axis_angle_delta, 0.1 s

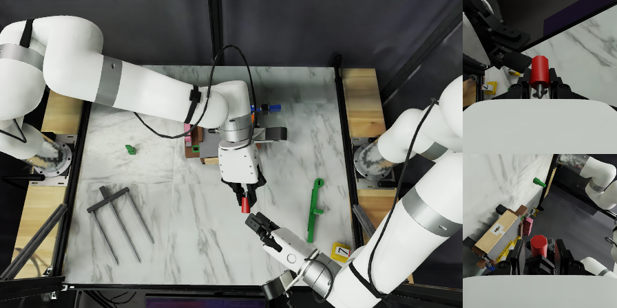R -215 -124 201, 63 73 -27, -21 49 85, 35. L -164 -104 197, -73 -20 -65, 18 87 -47, 22. Camera -317 -66 991, 33 1 -94, 1 -100 0

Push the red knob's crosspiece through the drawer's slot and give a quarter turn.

right position: 1.5 1.4 -0.5; rotation: -0.04 -0.07 -1.00 0.7; gripper: 3.6
left position: 0.0 0.0 0.0; gripper: 0.0
